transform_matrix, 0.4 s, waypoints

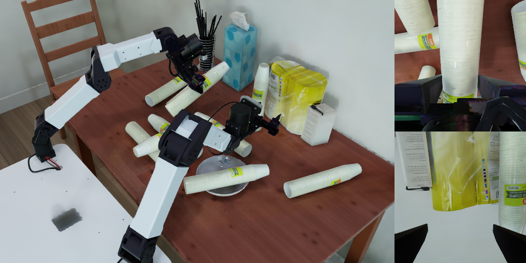R 620 -159 183, 99 15 -7, -15 98 9, 80. L 531 110 169, 42 -10 -90, 15 99 -4, 47. Camera -237 -854 988, 48 60 -64, 78 -62 0
right matrix: -0.080 -0.148 0.986 0.620 0.079 0.985 0.154 -0.159 -0.994 0.090 -0.068 0.183; gripper: 0.080
left matrix: -0.894 0.152 0.422 0.531 0.120 0.988 -0.102 0.110 -0.432 -0.040 -0.901 0.169; gripper: 0.047

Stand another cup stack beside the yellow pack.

right matrix: -0.081 -0.149 0.986 0.620 0.078 0.985 0.155 -0.159 -0.994 0.089 -0.068 0.183
left matrix: -0.722 0.220 0.656 0.591 0.139 0.975 -0.173 0.095 -0.678 -0.034 -0.735 0.199; gripper: 0.028
